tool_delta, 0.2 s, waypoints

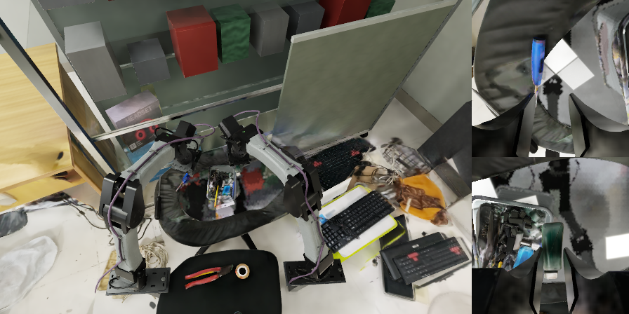R 15 864 541, -9 93 35, 99 3 16, 23. L -186 891 524, 10 95 29, 93 1 -36, 38. Camera 1383, 1 83 56, 100 -1 0

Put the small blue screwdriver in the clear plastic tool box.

R498492482492501509477 L507490495497507509499
